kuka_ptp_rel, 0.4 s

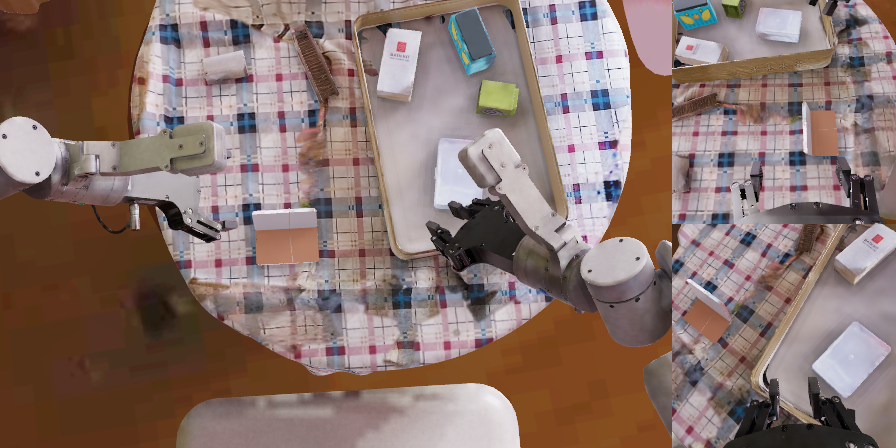R joints -11 29 -20 -99 14 37 23, 362 -116 89, 43 49 -76, 64 -76 -13, 27. L joints -30 39 51 -72 -8 5 -60, 404 129 119, 4 -67 -74, -100 -6 0, 70. Camera 157 19 1164, 19 -1 -98, -5 -100 0

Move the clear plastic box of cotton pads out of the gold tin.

R: PTP_REL {A1 -0.59, A2 -9.91, A3 2.64, A4 -2.93, A5 -1.32, A6 15.60, A7 -14.02}
R: GRIP(25.8)
L: PTP_REL {A1 -0.84, A2 0.45, A3 1.46, A4 0.03, A5 -1.23, A6 -0.09, A7 0.63}
